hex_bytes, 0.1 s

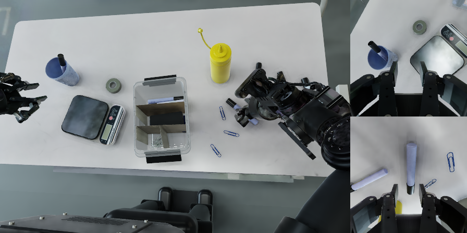R 85 799 235, -29 92 28, -68 0 -73, 40. L -487 614 248, 25 86 45, 50 29 -82, 38. Camera 851, -16 95 25, 99 16 0

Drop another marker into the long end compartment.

8038058008008008008878008008008008008008E2
